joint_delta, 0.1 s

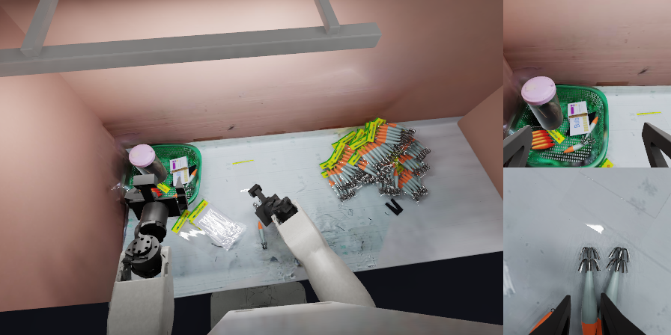R joints 7 -4 21 79 22 -43 24, 439 -24 52, 33 27 -91, 63 -78 0, 24. L joints -32 3 4 -126 3 27 -1, 436 258 370, 92 4 -39, 4 -100 -2, 90. Torso joints -49. Base. Head -6 66. Camera 167 52 977, 44 -5 -90, -8 -100 1

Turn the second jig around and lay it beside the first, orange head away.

R494504500482500508496502 L500500500500500500500499 B500500500
